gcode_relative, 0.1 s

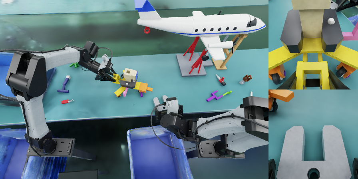R 200 -154 24, 83 23 -51, 26 -97 -2, 97. L 343 112 89, -22 -84 -50, -97 25 0, 32. Camera -85 -3 714, 49 1 -87, 1 -100 -1

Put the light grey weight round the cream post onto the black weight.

T1 G91 G1 X0.8 Y0.0 Z-0.1 A0.3 B-0.3 C-0.2 S91.8
T2 G91 G1 X0.0 Y0.0 Z0.0 A0.0 B0.0 C0.0 S20.0
